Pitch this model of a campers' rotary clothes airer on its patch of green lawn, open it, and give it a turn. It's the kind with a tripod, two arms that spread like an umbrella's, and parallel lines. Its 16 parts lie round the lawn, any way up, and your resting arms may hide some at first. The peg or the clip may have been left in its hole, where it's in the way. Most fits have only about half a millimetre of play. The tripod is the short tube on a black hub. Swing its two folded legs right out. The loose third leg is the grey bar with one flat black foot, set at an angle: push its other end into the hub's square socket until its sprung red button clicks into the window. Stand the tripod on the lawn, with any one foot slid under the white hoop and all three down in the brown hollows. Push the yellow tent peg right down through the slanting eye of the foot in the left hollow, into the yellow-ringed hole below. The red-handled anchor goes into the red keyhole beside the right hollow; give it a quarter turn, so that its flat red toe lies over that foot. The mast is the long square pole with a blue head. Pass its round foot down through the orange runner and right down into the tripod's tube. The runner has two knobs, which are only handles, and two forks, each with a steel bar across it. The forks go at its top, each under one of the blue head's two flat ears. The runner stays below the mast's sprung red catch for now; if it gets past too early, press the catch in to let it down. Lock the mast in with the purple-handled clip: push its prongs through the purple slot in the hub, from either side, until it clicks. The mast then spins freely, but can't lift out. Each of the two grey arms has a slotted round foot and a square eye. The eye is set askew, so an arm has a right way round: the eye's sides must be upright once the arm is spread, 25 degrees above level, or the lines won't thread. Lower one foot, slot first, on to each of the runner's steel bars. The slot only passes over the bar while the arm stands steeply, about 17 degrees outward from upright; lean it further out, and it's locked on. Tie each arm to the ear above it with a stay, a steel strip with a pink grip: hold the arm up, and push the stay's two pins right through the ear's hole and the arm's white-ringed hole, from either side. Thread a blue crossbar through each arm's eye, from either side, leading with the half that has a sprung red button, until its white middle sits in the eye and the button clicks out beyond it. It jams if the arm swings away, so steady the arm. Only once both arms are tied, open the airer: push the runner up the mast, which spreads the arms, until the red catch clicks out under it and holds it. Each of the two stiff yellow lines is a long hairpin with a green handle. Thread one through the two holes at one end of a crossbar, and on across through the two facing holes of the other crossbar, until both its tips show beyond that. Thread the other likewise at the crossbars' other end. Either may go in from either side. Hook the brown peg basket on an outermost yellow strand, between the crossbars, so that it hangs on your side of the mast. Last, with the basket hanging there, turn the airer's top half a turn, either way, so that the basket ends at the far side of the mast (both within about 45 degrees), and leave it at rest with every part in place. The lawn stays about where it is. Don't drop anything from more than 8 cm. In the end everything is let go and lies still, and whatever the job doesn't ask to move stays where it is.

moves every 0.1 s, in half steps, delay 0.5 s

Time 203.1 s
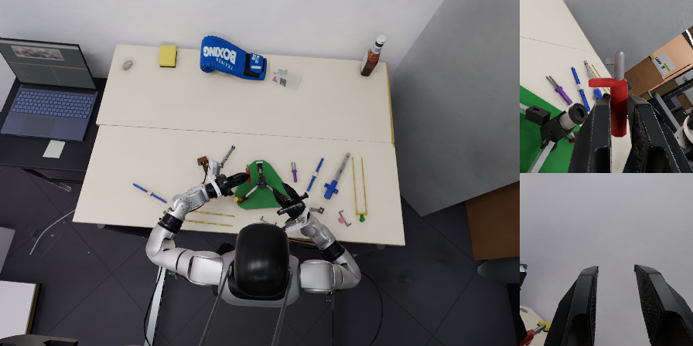C571 R515696304442433546580444521027e571739249 L498724322590500543527422444011e432727265

R502496500 L529420476516502459490
L520420475516500461490
L514422473516500461490
L512432473514502467490
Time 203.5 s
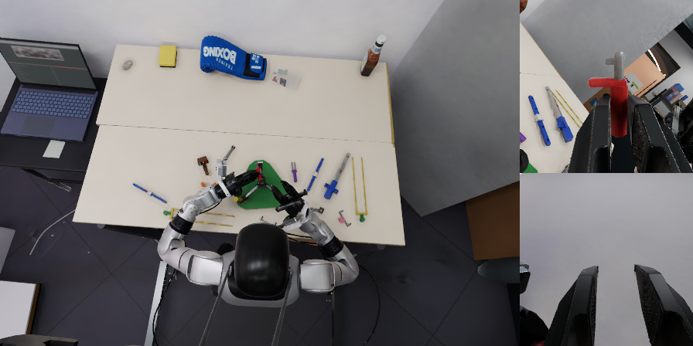C571 R515694304442432544580443519027e571739252 L505714320588479542511423438011e438735266

L510444475510502473490e548524501
L507464482507502484490e540518500
L503470484507500488490
L503476484507500490490
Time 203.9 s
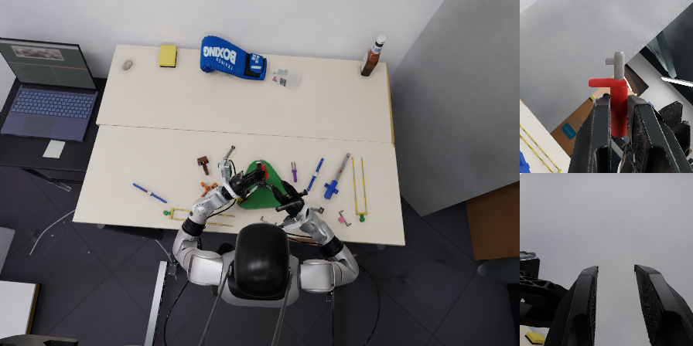C571 R515694304442432544580443519027e571739252 L509700317580454539491427432011e447741267

L503472482505502488490
L503474484505500488490
L505478484505502490490
L505478486505502490490
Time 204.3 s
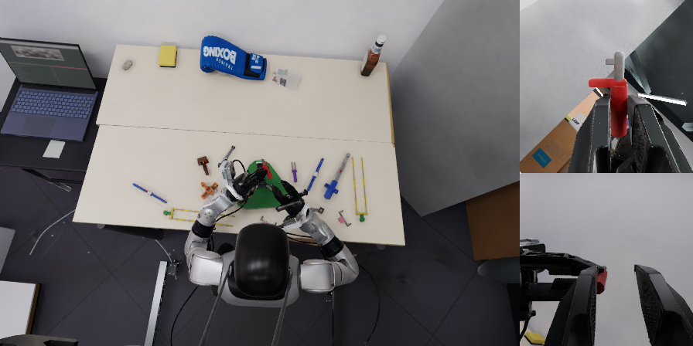C571 R515693304442432544580443518027e571739252 L509693315573442537481431430011e454745267

L505480486503502490490e530508498
L505478484505502490490e532508498
L505484486506502496490
L505494490
